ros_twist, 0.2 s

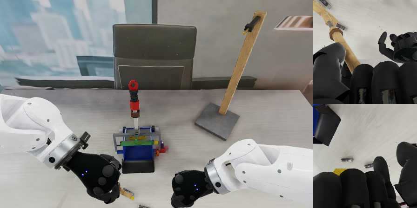R 291 -102 80, 8 -4 -100, -2 -100 4, 21, tips -16 -133 191, -7 -159 190, -19 -117 104, -8 -115 99, 5 -116 88. L 281 99 182, 13 -6 -99, -43 -90 0, 8, tips -9 148 194, -8 159 187, -13 122 113, 1 121 103, 13 122 90. Camera 90 -16 695, 69 -1 -73, -2 -100 0

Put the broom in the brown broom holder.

right_twist: {linear: {x: -0.017, y: 0.008, z: -0.002}, angular: {x: 0.20, y: 0.38, z: 0.01}}
right_gripper: {position: 0.024}
right_thumb: {thumb_x: 0.000, thumb_y: 0.000, thumb_z: 0.000}
right_index: {index_x: 0.000, index_y: 0.000, index_z: 0.000}
right_middle: {middle_x: 0.000, middle_y: 0.000, middle_z: 0.000}
right_ring: {ring_x: 0.000, ring_y: 0.000, ring_z: 0.000}
right_little: {little_x: 0.000, little_y: 0.000, little_z: 0.000}
left_twist: {linear: {x: 0.000, y: 0.000, z: 0.000}, angular: {x: 0.00, y: 0.00, z: 0.00}}
left_gripper: {position: 0.000}
left_thumb: {thumb_x: 0.000, thumb_y: 0.000, thumb_z: 0.000}
left_index: {index_x: 0.000, index_y: 0.000, index_z: 0.000}
left_middle: {middle_x: 0.000, middle_y: 0.000, middle_z: 0.000}
left_ring: {ring_x: 0.000, ring_y: 0.000, ring_z: 0.000}
left_little: {little_x: 0.000, little_y: 0.000, little_z: 0.000}
